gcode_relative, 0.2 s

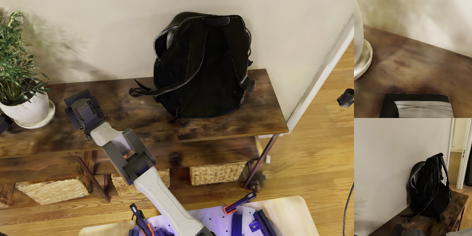R 611 354 40, 82 35 -44, 40 -92 1, 71. Camera -70 93 999, 54 -9 -84, -16 -99 1

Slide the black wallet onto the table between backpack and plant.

G91 G1 X0.3 Y0.1 Z-1.4 A-0.1 B0.1 C-0.1 S70.6
